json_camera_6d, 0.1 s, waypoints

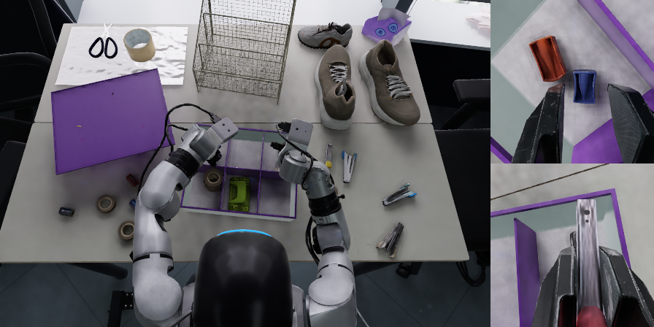R 111 -44 858, 4 -32 95, 96 29 6, 12. L -86 -26 899, 13 15 98, 65 73 -20, 26. Camera 851, 1 -41 -91
{"right": {"position": [0.111, -0.044, 0.858], "rotation": [0.290, -0.902, -0.320, 0.956, 0.287, 0.055], "gripper": 0.012}, "left": {"position": [-0.086, -0.026, 0.899], "rotation": [0.744, -0.668, 0.002, 0.654, 0.729, -0.202], "gripper": 0.026}}

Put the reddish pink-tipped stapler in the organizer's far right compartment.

{"right": {"position": [0.081, -0.049, 0.871], "rotation": [0.234, -0.934, -0.269, 0.972, 0.223, 0.071], "gripper": 0.000}, "left": {"position": [-0.085, -0.030, 0.890], "rotation": [0.733, -0.680, -0.006, 0.665, 0.718, -0.205], "gripper": 0.025}}
